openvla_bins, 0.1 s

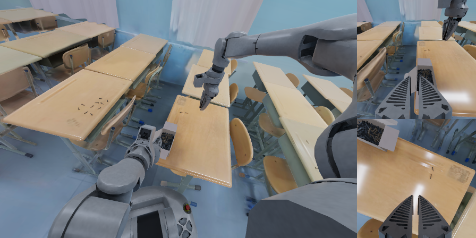R 140 -69 785, -17 68 72, -15 -74 66, 13. L -106 85 581, 4 -16 99, 97 24 0, 23. Base. Head -18 48. Camera 613, 17 -68 -72

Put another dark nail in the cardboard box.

128 128 128 128 128 128 29 128 128 128 128 128 128 50 128 129 130 128 128
